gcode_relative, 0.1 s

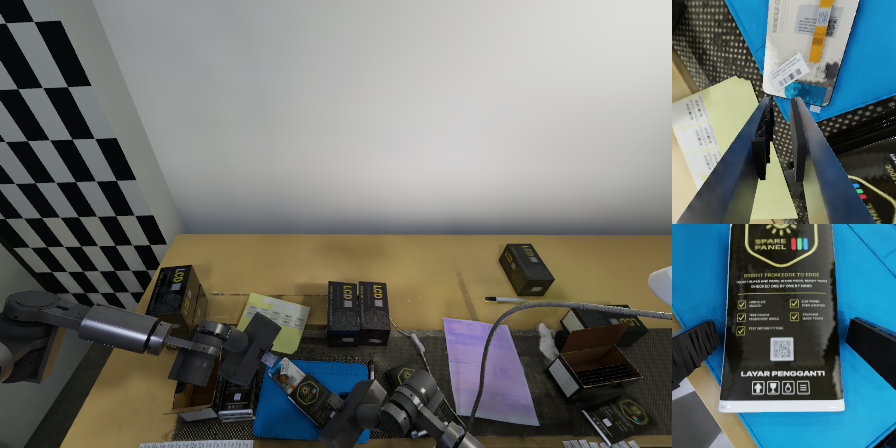R 366 1 20, 32 40 -86, 78 -62 0, 96. L 493 172 55, 23 -28 -93, -80 49 -34, 11. Base. Camera 59 0 953, 75 -1 -66, 0 -100 1

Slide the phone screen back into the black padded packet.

T2 G91 G1 X5.7 Y2.2 Z1.0 A-0.1 B1.3 C-1.9 S9.5
